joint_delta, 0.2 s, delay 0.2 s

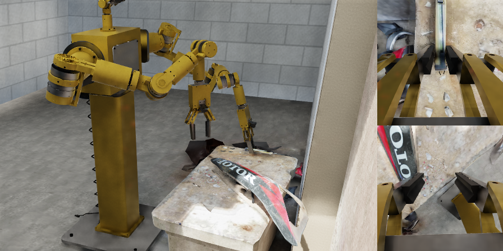R joints -19 101 57 -56 26 122 96, 410 -73 220, 6 -6 -100, -71 -71 0, 58. L joints 29 63 -16 -78 -50 81 -65, 558 315 26, 26 -1 -97, 0 -100 1, 21. Camera 941 -1677 886, -32 88 -34, 94 34 0

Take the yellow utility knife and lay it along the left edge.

R500500500500500500500502 L503503503507503495501479
